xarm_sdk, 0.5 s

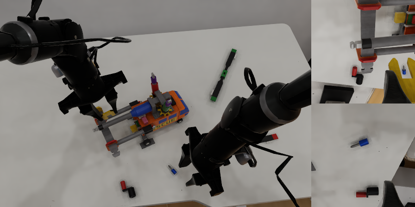R 194 -71 108, -7 35 -94, -98 -19 0, 38. L 335 100 177, -11 -22 -97, 34 -93 17, 30. Camera 19 24 718, 51 -6 -86, -11 -99 0
right.set_servo_cartesian([193.9, -71.3, 108.0, -179.9, 20.7, -78.8])
right.set_gripper_position(322)
left.set_servo_cartesian([334.6, 99.6, 177.0, 169.9, 10.0, 18.3])
left.set_gripper_position(252)

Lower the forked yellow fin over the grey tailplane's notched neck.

right.set_servo_cartesian([194.0, -71.2, 108.1, -179.9, 20.7, -78.9])
left.set_servo_cartesian([288.8, 95.4, 151.2, 176.8, 22.0, 20.8])
left.set_gripper_position(160)
